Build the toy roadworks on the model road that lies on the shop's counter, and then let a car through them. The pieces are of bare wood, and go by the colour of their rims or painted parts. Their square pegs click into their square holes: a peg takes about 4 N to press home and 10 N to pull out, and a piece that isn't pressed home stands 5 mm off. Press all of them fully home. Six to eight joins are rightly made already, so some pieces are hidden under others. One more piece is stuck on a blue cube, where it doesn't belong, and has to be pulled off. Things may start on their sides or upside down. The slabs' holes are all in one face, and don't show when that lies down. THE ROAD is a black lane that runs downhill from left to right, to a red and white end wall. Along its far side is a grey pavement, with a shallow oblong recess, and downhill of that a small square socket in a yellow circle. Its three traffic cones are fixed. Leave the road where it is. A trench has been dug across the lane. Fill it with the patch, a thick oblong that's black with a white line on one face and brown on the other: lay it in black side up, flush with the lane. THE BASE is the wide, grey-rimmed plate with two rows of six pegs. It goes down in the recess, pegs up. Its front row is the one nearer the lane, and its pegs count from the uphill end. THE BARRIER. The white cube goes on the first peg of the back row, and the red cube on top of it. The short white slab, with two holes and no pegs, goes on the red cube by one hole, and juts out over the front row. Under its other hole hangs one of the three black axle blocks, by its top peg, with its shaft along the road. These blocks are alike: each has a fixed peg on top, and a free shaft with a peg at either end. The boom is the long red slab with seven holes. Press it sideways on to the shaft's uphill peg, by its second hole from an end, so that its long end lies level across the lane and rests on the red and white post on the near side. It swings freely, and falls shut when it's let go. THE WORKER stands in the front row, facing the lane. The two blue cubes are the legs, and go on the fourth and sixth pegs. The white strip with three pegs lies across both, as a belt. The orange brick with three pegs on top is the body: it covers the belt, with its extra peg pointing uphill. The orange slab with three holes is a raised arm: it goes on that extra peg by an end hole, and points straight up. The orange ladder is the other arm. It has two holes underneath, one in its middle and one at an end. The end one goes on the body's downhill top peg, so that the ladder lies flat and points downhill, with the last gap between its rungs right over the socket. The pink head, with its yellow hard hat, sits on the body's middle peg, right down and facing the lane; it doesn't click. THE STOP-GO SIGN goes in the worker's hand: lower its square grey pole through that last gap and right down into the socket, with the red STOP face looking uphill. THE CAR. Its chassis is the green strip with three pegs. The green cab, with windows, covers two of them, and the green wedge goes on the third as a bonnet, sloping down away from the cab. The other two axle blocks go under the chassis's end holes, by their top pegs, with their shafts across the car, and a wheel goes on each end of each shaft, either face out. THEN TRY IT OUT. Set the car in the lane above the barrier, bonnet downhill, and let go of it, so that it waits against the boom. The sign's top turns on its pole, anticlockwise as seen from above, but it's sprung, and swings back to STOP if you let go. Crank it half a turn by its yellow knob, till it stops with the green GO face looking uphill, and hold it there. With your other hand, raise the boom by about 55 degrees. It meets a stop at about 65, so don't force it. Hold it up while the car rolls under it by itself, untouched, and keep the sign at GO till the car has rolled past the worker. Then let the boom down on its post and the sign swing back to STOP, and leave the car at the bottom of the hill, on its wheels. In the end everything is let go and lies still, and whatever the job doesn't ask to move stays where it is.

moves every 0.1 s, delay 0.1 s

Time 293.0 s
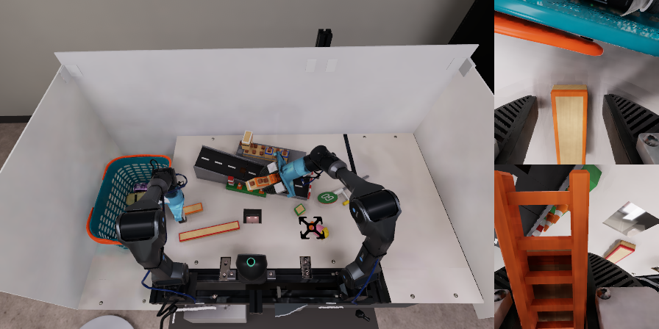C557 R508727375427568503529535411031 L433752359501600498474502596060

hold
L500500500500499500460
L500500500500499500460
L500500500500500500460
L500500500500500500469
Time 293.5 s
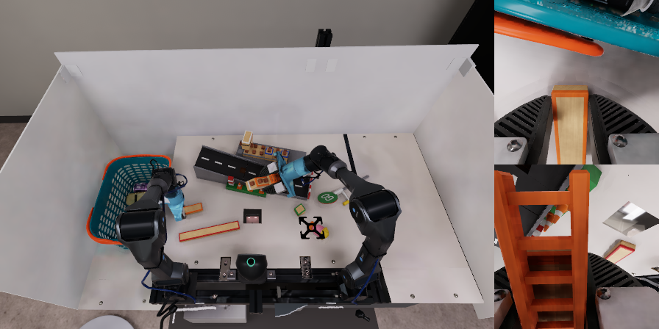C557 R508727375427568503529535411031 L433752359501600498474502596031

L500500500500500500470
L500500500500500500469
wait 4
L501491501
L502482501501500500490
L511472506504500497490
L521465510508500495490
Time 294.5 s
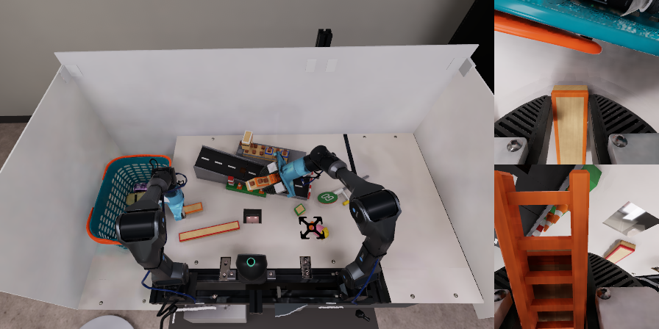C557 R508727375427568503529535411031 L433749359501600499474501596031

L522470509508500495490
L527471509509501493490
L531471508509501492490
L536469509511502490490
L539467509511502489490
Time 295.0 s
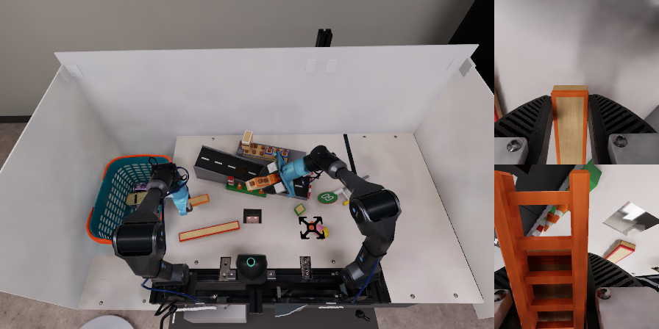C557 R508727375427568503529535411031 L443739363509599511475492596031

L540467508512502489490
L540467508512502489490
L539466505512502488490
L539466505512502488490
L539465505512502487490
